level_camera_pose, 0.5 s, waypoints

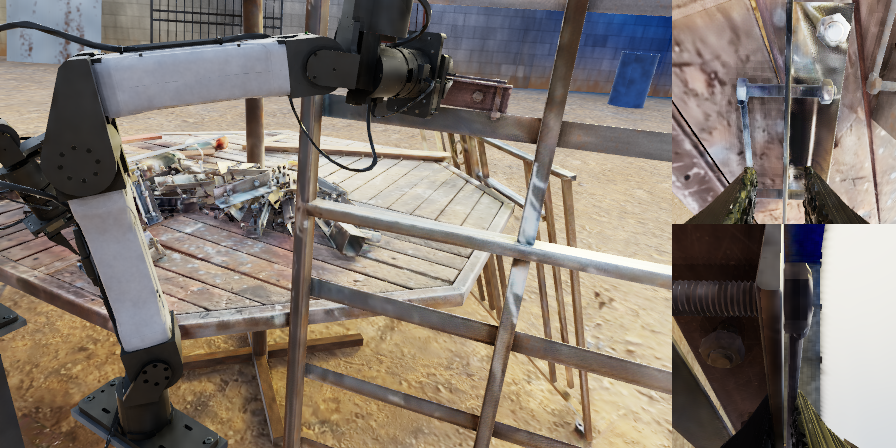R 159 74 705, 65 8 75, 6 -100 6, 8. L -470 447 845, 29 92 27, 67 -39 63, 26. Camera 519, 2 40 92, 100 -6 0
R540518426565508575506400506008 L382612461529592527567461563026

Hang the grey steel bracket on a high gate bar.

R540515426566502575499400504000 L384613463531591529566458562026
